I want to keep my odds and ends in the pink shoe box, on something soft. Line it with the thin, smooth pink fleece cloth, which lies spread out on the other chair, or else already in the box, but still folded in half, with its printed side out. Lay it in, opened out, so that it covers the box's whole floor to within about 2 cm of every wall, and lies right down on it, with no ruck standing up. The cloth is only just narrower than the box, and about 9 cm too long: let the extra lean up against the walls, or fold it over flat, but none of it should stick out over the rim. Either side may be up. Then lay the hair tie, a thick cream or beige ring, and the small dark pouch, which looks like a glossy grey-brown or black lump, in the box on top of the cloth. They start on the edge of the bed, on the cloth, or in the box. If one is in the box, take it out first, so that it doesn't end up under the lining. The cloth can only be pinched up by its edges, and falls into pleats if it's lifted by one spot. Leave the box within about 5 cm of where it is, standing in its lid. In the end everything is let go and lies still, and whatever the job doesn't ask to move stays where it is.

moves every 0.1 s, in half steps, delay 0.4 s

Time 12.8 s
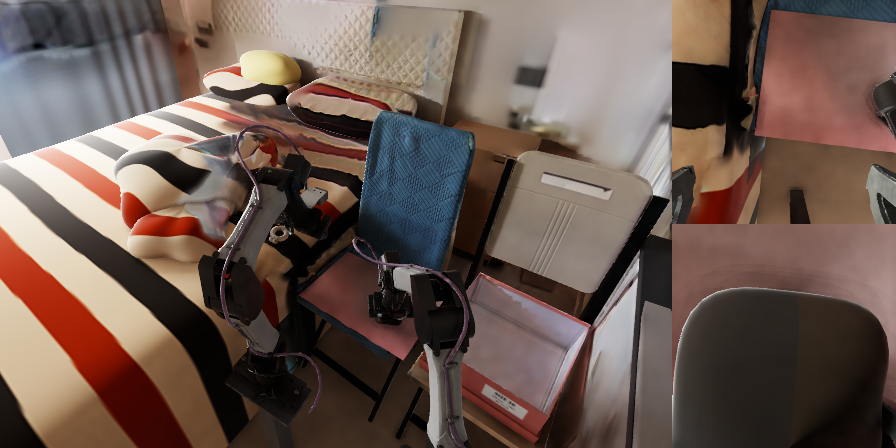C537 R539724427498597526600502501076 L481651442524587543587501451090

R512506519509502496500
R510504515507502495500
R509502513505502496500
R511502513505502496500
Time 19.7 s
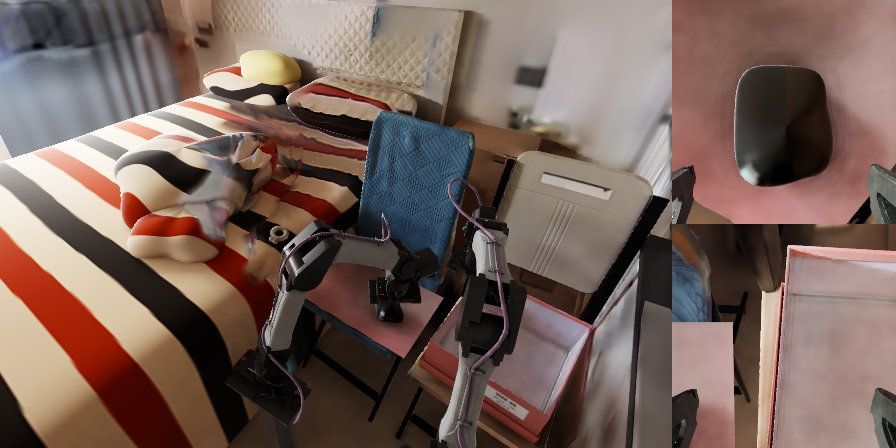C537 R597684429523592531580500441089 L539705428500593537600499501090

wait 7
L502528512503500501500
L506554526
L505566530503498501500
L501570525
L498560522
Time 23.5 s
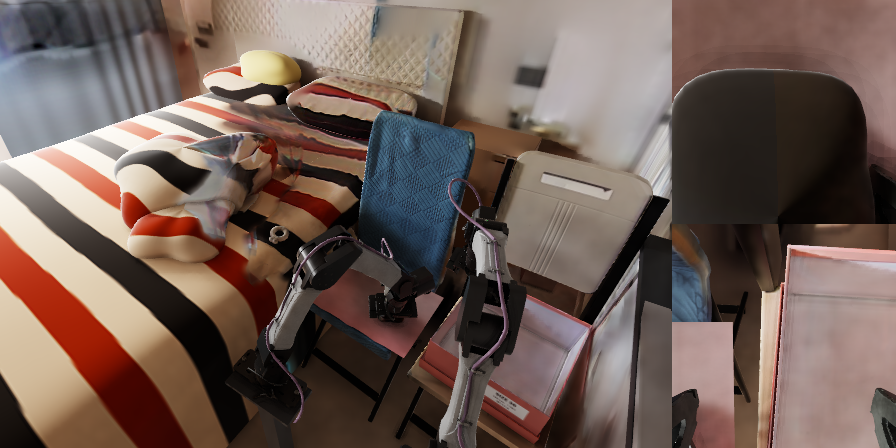C537 R597684429523592531580500441089 L540725432499592539600500502087

L498504494496500501490
L498504494496500500490
L498504494496500500495
L500504494496500500495
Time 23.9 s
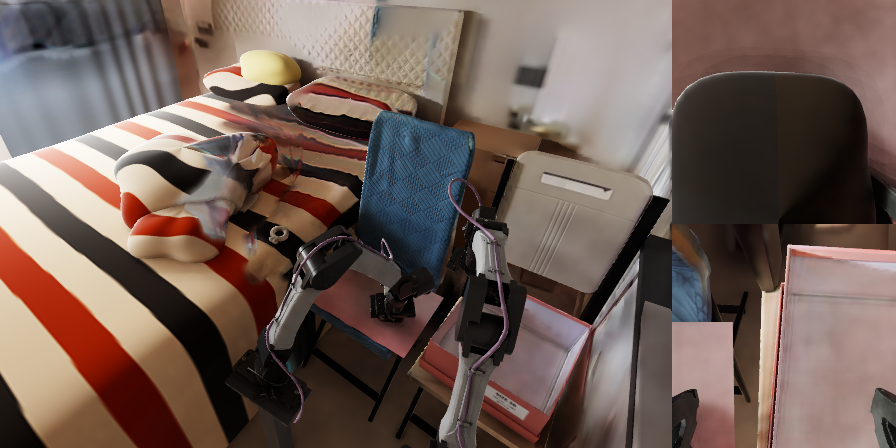C537 R597684429523592531580500441089 L540725432499592540600501502079

L488460502496500501495
L478418510496500501505
L469376520
L470340527
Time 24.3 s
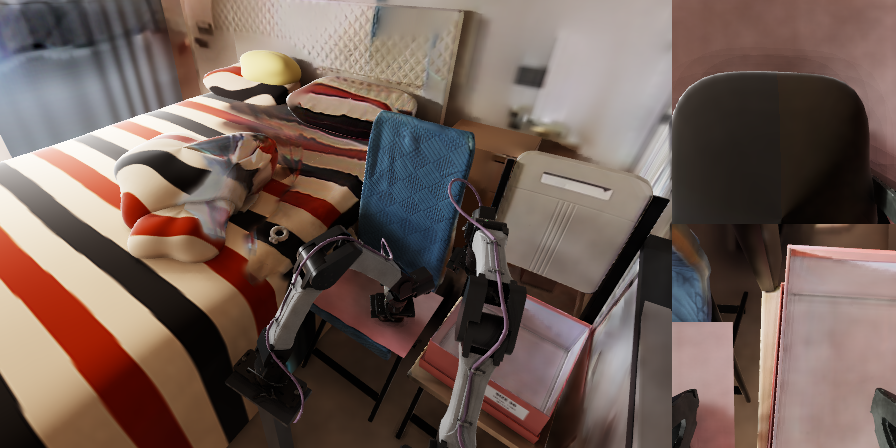C537 R597684429523592531580500441089 L540725432499592540600501502077

L493358520505502492500
L490360523507504491500
L473366525505506496500
L451364547503506497500
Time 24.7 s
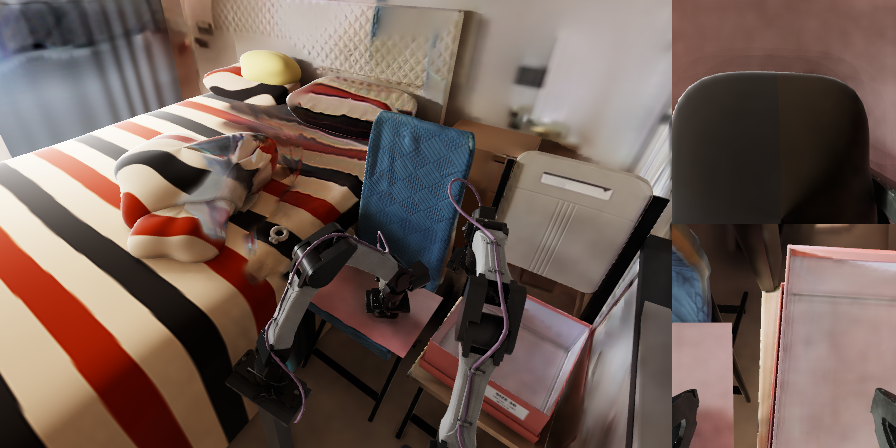C537 R597684429523592531580500441089 L535720434494593536600505504077

L441354563506508493500
L437376565508510493500
L441402559506514493500
L450424554507516495500
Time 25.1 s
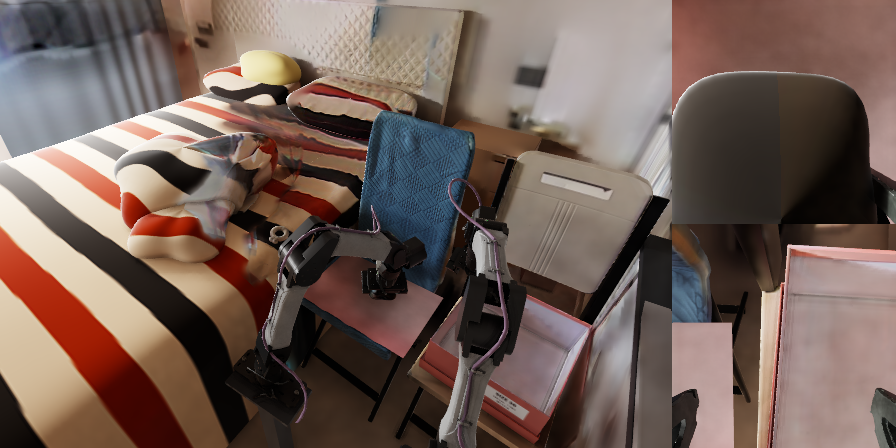C537 R597684429523592531580500441089 L531704439495593536600504504077

L456432558506518493500
L460428563510518492500
L459424567513516489500
L459424567515516488500
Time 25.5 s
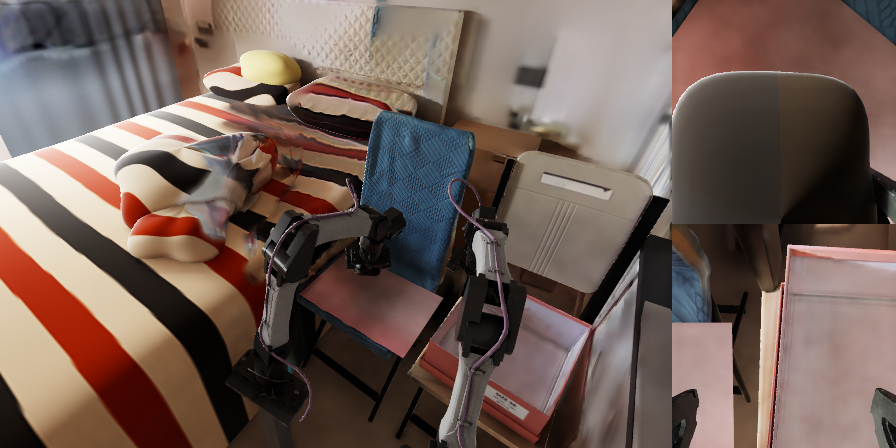C537 R597684429523592531580500441089 L519692450495593535600504504077

L460424569515516488500
L463422572517516489500
L464422574517518489500
L463430572516518492500
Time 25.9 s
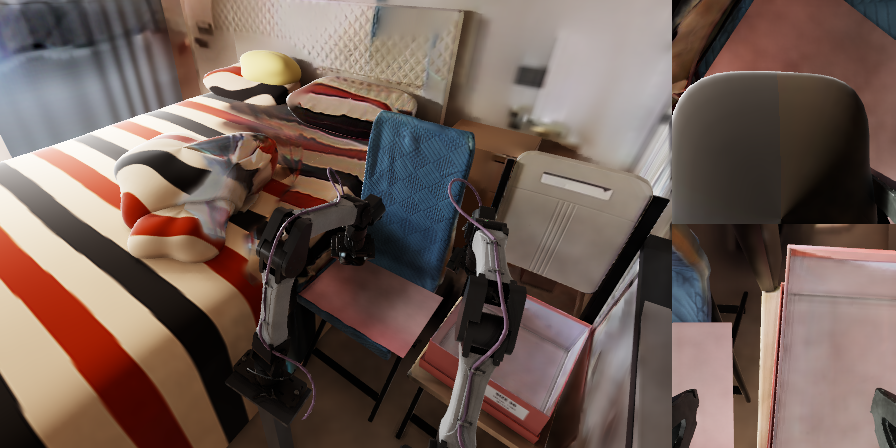C537 R597684429523592531580500441089 L509691459495595532600505500077

L462440573512518493500
L460450573510516494500
L459456572509516495500
L458456570509516496500
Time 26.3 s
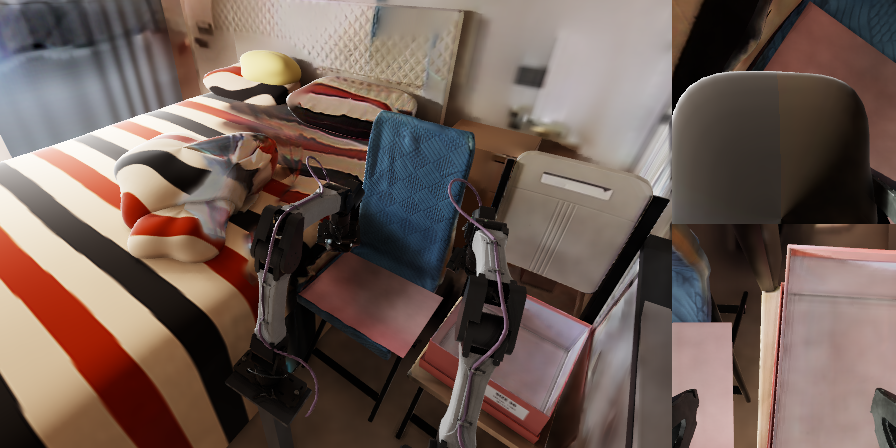C537 R597684429523592531580500441089 L499685469498594534600503497077

L458458570511516496500
L456460570511514496500
L454466569511514496500
L451472568511512496500
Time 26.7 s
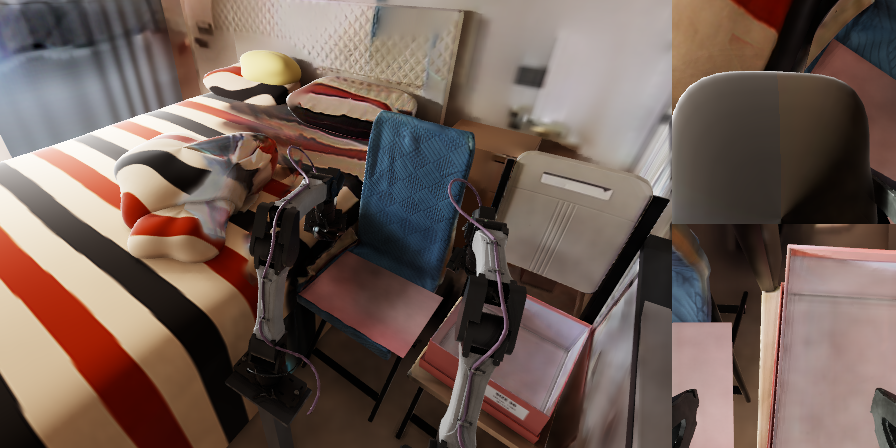C537 R597684429523592531580500441089 L489683480501594535600501494077

L452476565511510496500
L457478561511510496500
L476472550512510498500
L480478542512508498500
